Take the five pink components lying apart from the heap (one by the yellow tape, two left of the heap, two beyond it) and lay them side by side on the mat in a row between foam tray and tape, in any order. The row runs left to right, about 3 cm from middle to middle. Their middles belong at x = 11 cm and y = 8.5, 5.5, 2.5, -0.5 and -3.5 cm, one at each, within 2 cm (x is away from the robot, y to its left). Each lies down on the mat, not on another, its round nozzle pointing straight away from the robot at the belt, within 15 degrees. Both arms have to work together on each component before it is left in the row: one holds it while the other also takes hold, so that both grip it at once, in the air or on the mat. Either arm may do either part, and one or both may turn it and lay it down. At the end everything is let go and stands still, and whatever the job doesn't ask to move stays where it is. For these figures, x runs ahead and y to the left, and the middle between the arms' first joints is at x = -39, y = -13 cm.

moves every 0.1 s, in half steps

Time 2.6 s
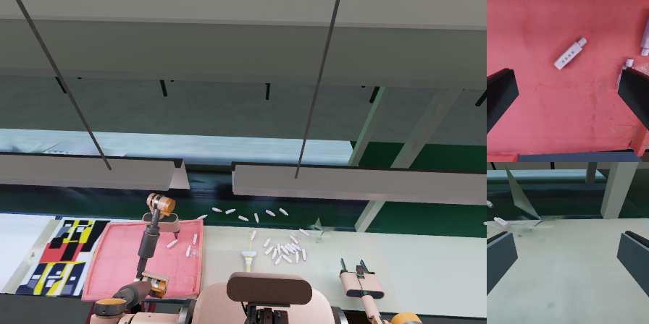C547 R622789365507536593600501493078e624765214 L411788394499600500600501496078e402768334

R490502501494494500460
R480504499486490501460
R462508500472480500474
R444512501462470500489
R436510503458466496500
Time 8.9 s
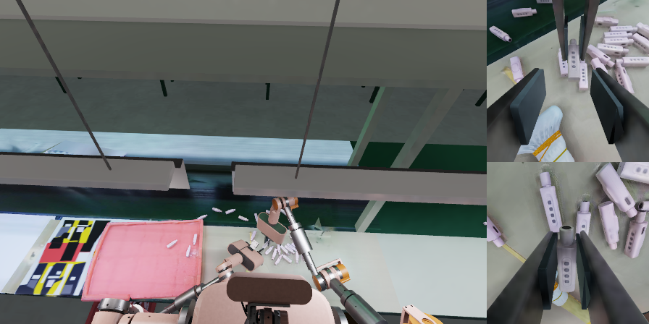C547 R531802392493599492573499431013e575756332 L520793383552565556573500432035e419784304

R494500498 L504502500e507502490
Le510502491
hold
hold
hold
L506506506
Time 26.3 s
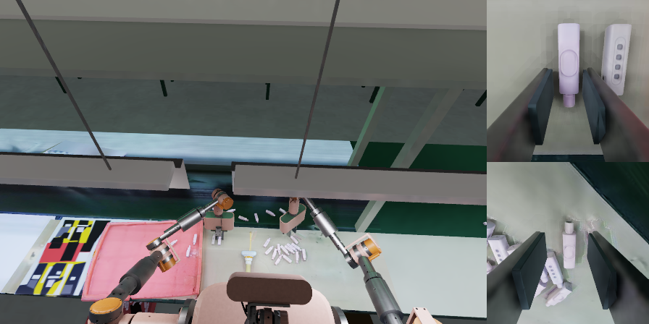C547 R563806407507599491580500560031e606745348 L471813404499598479400501506021e416743360

R508532494
R508538492e493526480 L500490500
R508538492e491528478 L500482500
R502526492 L500466500
R502516496 L500452500
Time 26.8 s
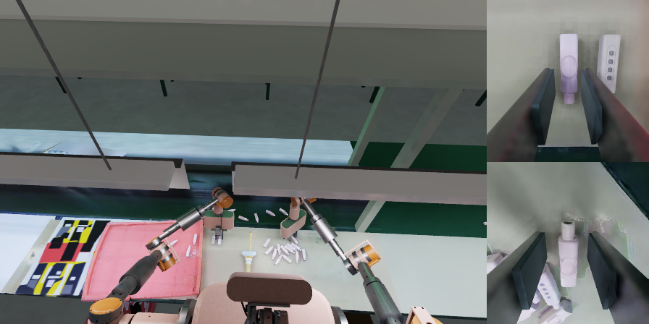C547 R565814405508599491580499560031e606750345 L471810404499598479400501506020e416743361

R502508498500498500469 L508458500498492500500
R500502500500498500469 L514470495496484498500
R500500500500500500488 L525482489490468499514
R500500500500500500488 L535490484486452499514
R500490502500500500487 L543492480486448495500
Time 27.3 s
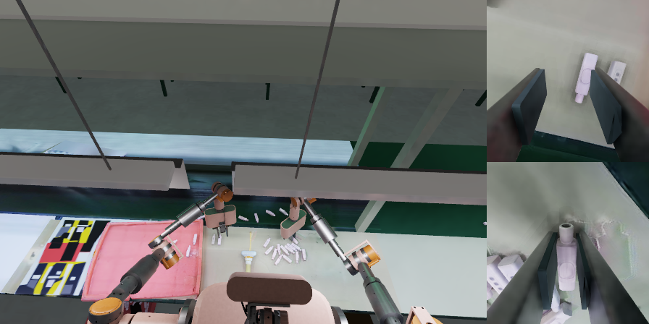C547 R565815405508599491580499561013e606750345 L477802402507596472403500476033e418742361

R500478500e490502499 L545490480486446493500
R496456498500508500490e486498501 L545492478486444493500
R486436497500514502490 L545492480487444491500
R465450488500536500490 L545492480487446489500e479536475
R451466483500558500490 L545490480489446487500e474540469
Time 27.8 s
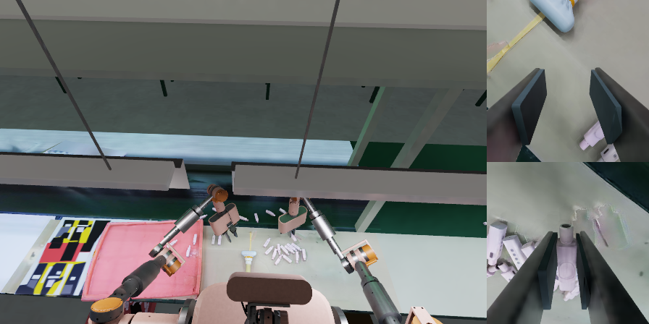C547 R560804403506599490591499541013e601749345 L490799396530591470430500429033e418750355

R437482475500568502490 L541490480491446486500
R430496474500574502490 L543492480493446484500
R426500472500574502490 L543492480495444484500
R428500472500576500490 L543492480495444484500
R428500472500576502490 L543492480497446482500e482558431
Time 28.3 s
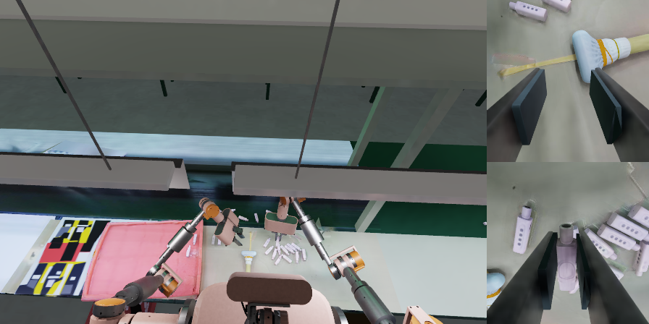C547 R543802396498599490595498469013e589752341 L501797392554583487477500403033e416765340

R428500472500574502490 L543492480499446482500e484556427
R441500477500560502490 L541494478501446484500
R453498483500546502490 L543492478503446484500
R473500489500526500490 L545490476505446484500
R490500495500506500490 L545490476505446484500e517542405
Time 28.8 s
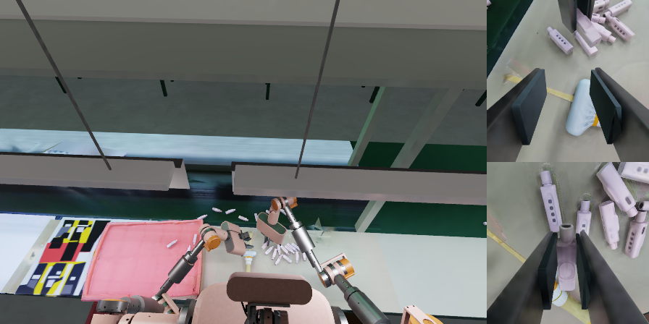C547 R531802392494599492573499432013e580755335 L512795388563575521531500405033e419779316

Re517496511 L545492476507444484500e519534407
Re523494515 L543492476509446485500
R504500504 L541492474509454487500
L537492478509458489500e544510424
L523498485506472496500e509504475
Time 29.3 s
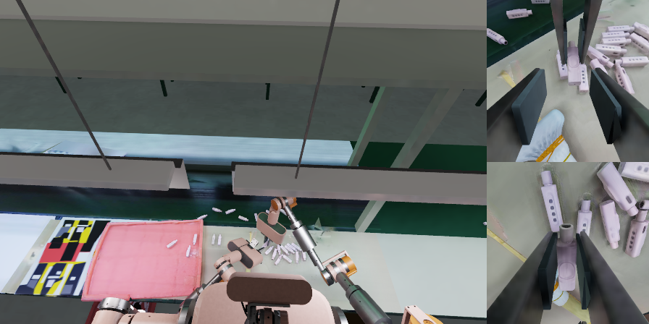C547 R531802392494600492573499431013e583754337 L521793384554565554571500429033e429785294

L513500489504490500500
Re515496509 L504500498
Re513496509 Le494500506
Le493500510
hold
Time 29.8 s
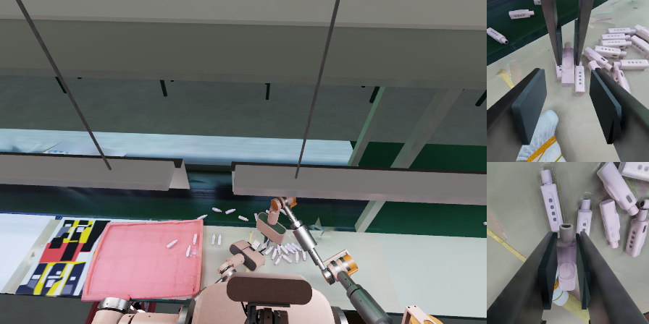C547 R531802392494599492573499431013e584754338 L522793383552564556573500432033e428785294

hold
hold
hold
hold
hold
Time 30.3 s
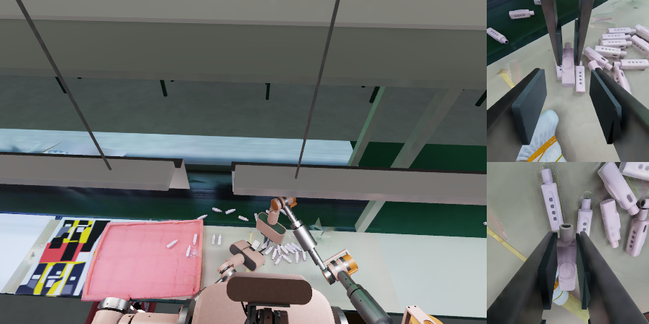C547 R531802391493599492573499431013e584754338 L522793383552564556573500432033e428785294

L502504504
L506510508500502500500
L515524515e488496533
L519532523e488494539
Re514498507 L515526517
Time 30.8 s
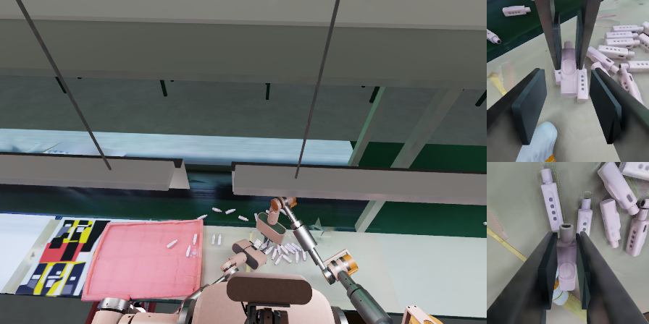C547 R531802391493599492573499431013e584754338 L525797386552564556573500431033e426785298

Re517496509 L511518511
L504510506498500502467
L500502502498500502467e497498514
L500500500500500500488e493498510
L502498500502500500489
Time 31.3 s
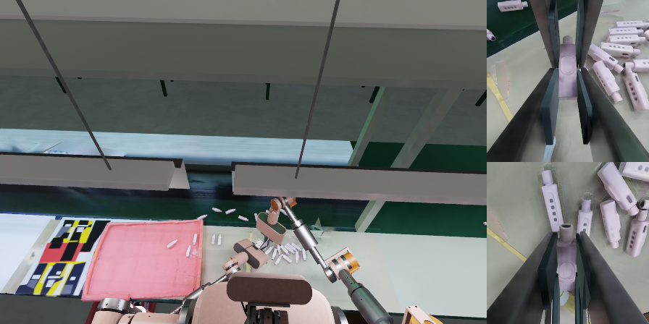C547 R531802392493599492573500431013e586753339 L526800387552565555573500431013e426784301

L502498500500500500489
hold
hold
hold
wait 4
R500500500500500502517
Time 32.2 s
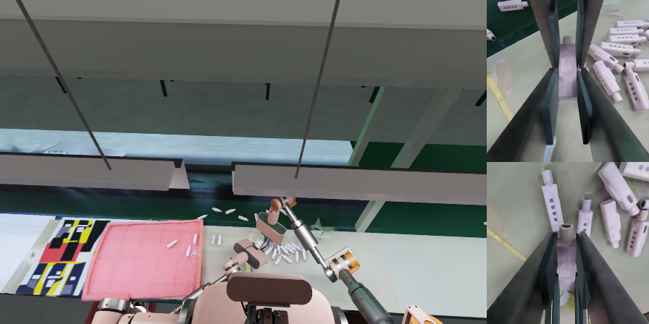C547 R531802392493599492573500431017e586753339 L526800387552565555573501431013e426784301

R500500500500500502517
R500500500500500500507
hold
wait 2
R500486502
R502470502
